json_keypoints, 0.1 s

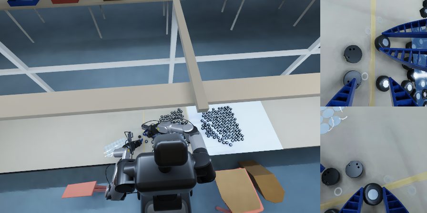R 389 151 36, 10 66 -75, 96 -25 -9, 25. L 320 193 55, 55 -42 -73, 4 -85 52, 42. Camera -95 21 1420, 49 -3 -87, -8 -100 -1
{"right": {"points": [377.4, 72.1, 125.9, 367.1, 156.3, 38.1, 410.8, 145.1, 33.9]}, "left": {"points": [254.1, 243.3, 141.8, 320.7, 166.3, 71.1, 318.4, 219.5, 38.5]}}

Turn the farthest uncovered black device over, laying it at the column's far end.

{"right": {"points": [373.7, 56.9, 126.9, 368.4, 151.5, 51.1, 401.1, 141.5, 44.4]}, "left": {"points": [258.2, 249.4, 148.4, 326.1, 167.7, 84.2, 317.9, 216.3, 44.7]}}
